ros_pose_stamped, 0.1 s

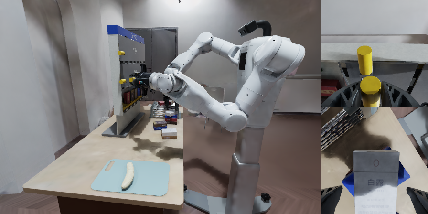R 443 -250 116, 0 -1 -100, -84 55 -1, 75. L 609 92 356, 86 -50 -1, 0 -1 100, 20. Camera 317 903 447, 17 -95 -27, -98 -17 0
right_pose: {position: {x: 0.4428, y: -0.2502, z: 0.1163}, orientation: {x: -0.475, y: 0.880, z: -0.003, w: 0.001}}
right_gripper: {position: 0.0750}
left_pose: {position: {x: 0.6091, y: 0.0924, z: 0.3565}, orientation: {x: 0.615, y: 0.353, z: 0.353, w: 0.611}}
left_gripper: {position: 0.0200}

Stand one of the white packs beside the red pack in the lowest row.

right_pose: {position: {x: 0.4416, y: -0.2493, z: 0.1015}, orientation: {x: -0.475, y: 0.880, z: -0.001, w: -0.001}}
right_gripper: {position: 0.0748}
left_pose: {position: {x: 0.6090, y: 0.0925, z: 0.3564}, orientation: {x: 0.615, y: 0.352, z: 0.353, w: 0.611}}
left_gripper: {position: 0.0161}
